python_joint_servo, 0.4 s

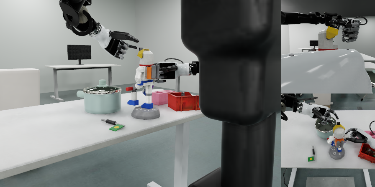R joints 25 -32 42 83 -60 4 21, 395 -78 190, -10 94 34, 99 11 0, 25, tips -67 134 179, -67 174 195, -65 125 142, -84 131 131, -103 137 119. L joints -93 25 16 -53 4 -44 -6, 423 -8 291, -54 -84 1, 78 -51 -36, 57, tips 37 101 195, 40 188 209, 46 124 155, 66 127 146, 87 134 139. Camera -271 556 254, 75 -64 -18, -65 -76 0
right.servo_j([0.429, -0.553, 0.732, 1.457, -1.046, 0.073, 0.360])
right.gripper.move(0.025)
right.move_thumb(-0.067, 0.134, 0.179)
right.move_index(-0.067, 0.174, 0.195)
right.move_middle(-0.065, 0.125, 0.142)
right.move_ring(-0.084, 0.131, 0.131)
right.move_little(-0.103, 0.137, 0.119)
left.servo_j([-1.628, 0.437, 0.280, -0.927, 0.072, -0.770, -0.100])
left.gripper.move(0.057)
left.move_thumb(0.037, 0.101, 0.195)
left.move_index(0.040, 0.188, 0.209)
left.move_middle(0.046, 0.124, 0.155)
left.move_ring(0.066, 0.127, 0.146)
left.move_little(0.087, 0.134, 0.139)

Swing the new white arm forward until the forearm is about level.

right.servo_j([0.429, -0.553, 0.733, 1.456, -1.046, 0.074, 0.361])
right.gripper.move(0.049)
right.move_thumb(-0.068, 0.129, 0.181)
right.move_index(-0.066, 0.183, 0.195)
left.servo_j([-1.537, 0.528, 0.280, -1.106, 0.095, -0.594, -0.203])
left.gripper.move(0.055)
left.move_middle(0.045, 0.124, 0.155)
